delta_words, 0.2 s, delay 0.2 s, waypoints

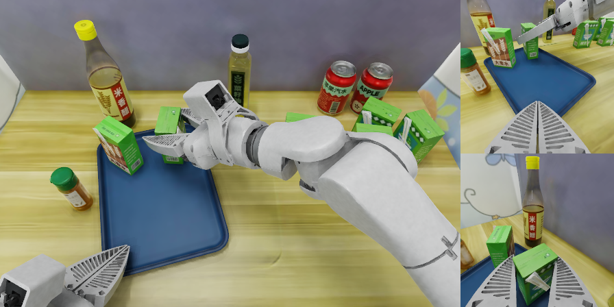R -124 480 401, -69 49 54, 61 0 79, 77. L -179 536 174, 32 60 73, 91 1 -41, 0. Camera 556, 0 82 58, 100 0 0

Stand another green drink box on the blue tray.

R left 1 near 2 tipaway 0 close 5 L left 1 down 2 near 2 tipnear 1
